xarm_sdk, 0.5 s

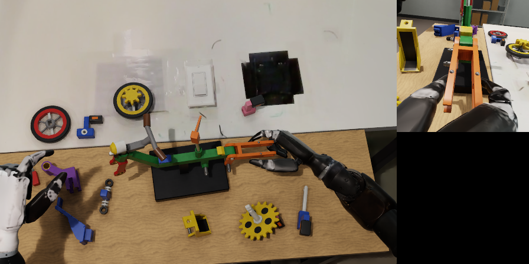R 464 -138 86, -4 98 -17, 100 6 7, 32, tips 16 86 170, 14 134 189, 6 91 124, -8 97 116, -31 110 118. L 414 230 302, 61 -76 -25, 58 22 78, 40, tips -12 92 164, -12 152 170, -3 110 116, 11 112 111, 35 114 109. Camera 139 15 1118, 35 -4 -94, -12 -99 0
right.set_servo_cartesian([464.3, -138.1, 86.4, 156.8, -79.3, 116.0])
right.set_gripper_position(284)
right.move_thumb(16.3, 85.7, 169.9)
right.move_index(13.8, 134.0, 189.3)
right.move_middle(6.2, 91.4, 123.9)
right.move_ring(-8.5, 96.9, 116.3)
right.move_little(-30.5, 110.3, 118.3)
left.set_servo_cartesian([413.8, 229.7, 301.5, 107.4, 34.9, 49.0])
left.set_gripper_position(357)
left.move_thumb(-12.4, 91.5, 163.9)
left.move_index(-12.4, 152.5, 170.4)
left.move_middle(-3.3, 110.4, 115.7)
left.move_ring(10.9, 112.1, 111.1)
left.move_little(34.5, 113.6, 109.3)

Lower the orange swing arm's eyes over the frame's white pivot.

right.set_servo_cartesian([466.2, -137.3, 93.6, 150.5, -79.7, 122.4])
right.set_gripper_position(259)
right.move_thumb(16.1, 86.1, 169.8)
right.move_index(13.8, 133.9, 189.3)
left.set_servo_cartesian([413.9, 229.9, 301.5, 107.3, 35.0, 48.9])
left.set_gripper_position(397)
left.move_thumb(-12.4, 91.6, 163.9)
left.move_index(-12.4, 152.2, 170.4)
